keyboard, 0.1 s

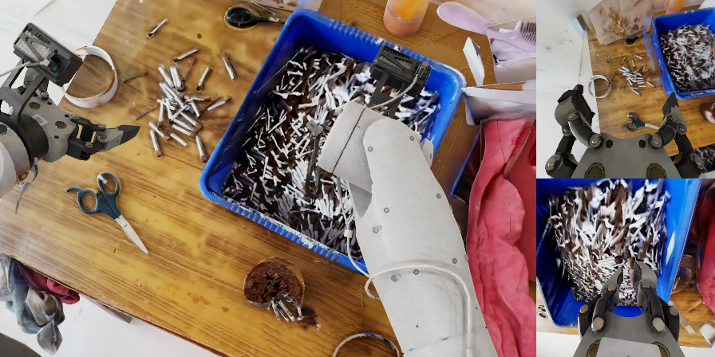R 142 930 346, 13 92 38, 90 5 -44, 16. L -213 833 375, 48 57 67, 81 1 -59, 121. Camera 1008, 0 95 31, 100 0 0

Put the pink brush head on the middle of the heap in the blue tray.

R> a1 r20 s2
